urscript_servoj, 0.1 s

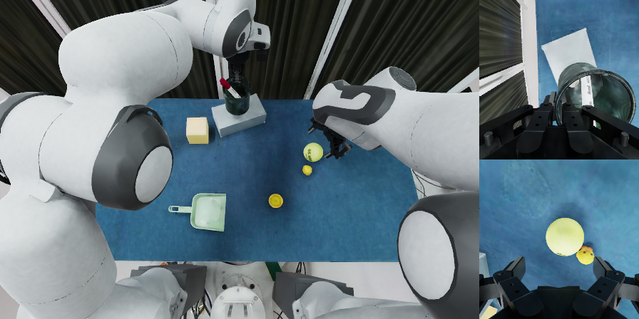R joints 10 8 -11 -138 27 142 -13, 482 -221 109, -2 26 -97, -83 -55 -13, 85. L joints -8 30 -11 -93 6 121 20, 654 57 186, -1 1 -100, -100 -8 1, 5. Camera 111 4 856, 37 3 -93, 8 -100 0
servoj([0.1732, 0.1434, -0.1896, -2.4151, 0.4791, 2.4720, -0.2224]) # right
rq_move(0) # right
servoj([-0.1375, 0.5178, -0.1842, -1.6185, 0.1129, 2.1169, 0.3513]) # left
rq_move(240) # left

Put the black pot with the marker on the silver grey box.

servoj([0.1734, 0.1446, -0.1909, -2.4145, 0.4784, 2.4753, -0.2225]) # right
servoj([-0.1361, 0.5258, -0.1858, -1.6111, 0.1083, 2.1202, 0.3538]) # left
rq_move(255) # left
